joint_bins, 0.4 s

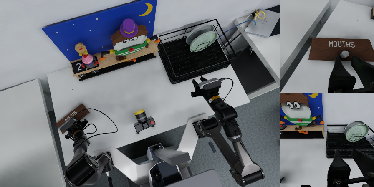R joints 0 29 -31 -1 34 1, 219 -292 268, 88 0 -47, 1 -100 1, 35. L joints 23 82 -11 0 -22 -2, 258 406 47, 65 28 -70, 39 -92 0, 35. Camera 23 72 1080, 26 -8 -96, -32 -95 0

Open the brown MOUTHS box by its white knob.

128 128 128 128 128 128 88 129 141 124 130 118 127 88
